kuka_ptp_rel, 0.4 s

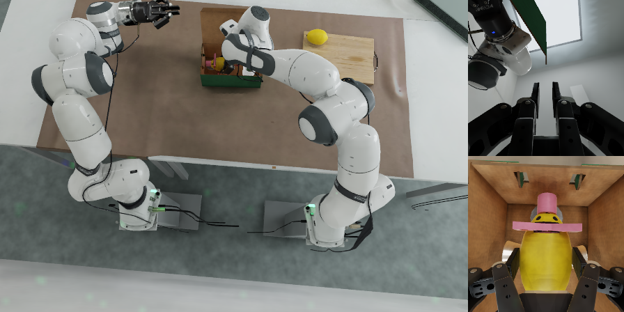R joints 31 34 5 -89 23 135 -73, 569 91 59, -3 39 -92, 100 9 0, 68. L joints 15 38 -8 -89 -87 78 -41, 676 276 244, 2 -98 17, 97 6 22, 18. Camera -141 -8 1182, 26 1 -97, 8 -100 1

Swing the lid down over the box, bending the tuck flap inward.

R: PTP_REL {A1 -1.21, A2 -4.11, A3 -0.24, A4 -0.96, A5 -0.31, A6 -3.39, A7 0.08}
R: GRIP(67.9)
L: PTP_REL {A1 -0.03, A2 0.00, A3 0.05, A4 0.00, A5 -0.01, A6 0.00, A7 0.00}
L: GRIP(18.4)
